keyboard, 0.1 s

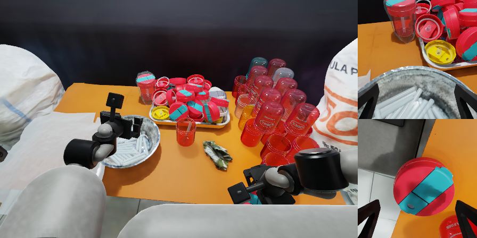R 231 522 187, 1 100 -1, -24 1 97, 89. L -178 454 445, 23 43 87, 97 1 -26, 89. Base. Camera 580, 0 72 70, 100 0 0

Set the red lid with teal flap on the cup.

R> w1
